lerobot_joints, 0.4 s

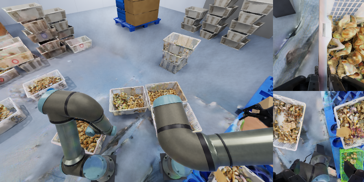R joints -1 -108 84 -56 -94 160, 111 -527 745, -6 19 -98, -94 -34 -1, 88. L joints 80 -61 147 -165 -89 6, 290 340 163, -20 6 -98, 26 96 1, 16. Camera -41 8 1238, 63 -1 -78, -3 -100 -1
{"right_j1.pos": -0.6, "right_j2.pos": -108.0, "right_j3.pos": 84.4, "right_j4.pos": -55.6, "right_j5.pos": -93.7, "right_j6.pos": 160.4, "right_grip.pos": 100, "left_j1.pos": 79.9, "left_j2.pos": -60.8, "left_j3.pos": 147.4, "left_j4.pos": -165.0, "left_j5.pos": -89.2, "left_j6.pos": 5.6, "left_grip.pos": 18}

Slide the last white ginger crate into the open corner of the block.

{"right_j1.pos": -0.6, "right_j2.pos": -108.0, "right_j3.pos": 84.4, "right_j4.pos": -55.6, "right_j5.pos": -93.7, "right_j6.pos": 160.4, "right_grip.pos": 100, "left_j1.pos": 78.3, "left_j2.pos": -61.1, "left_j3.pos": 148.0, "left_j4.pos": -165.6, "left_j5.pos": -89.6, "left_j6.pos": 5.0, "left_grip.pos": 0}
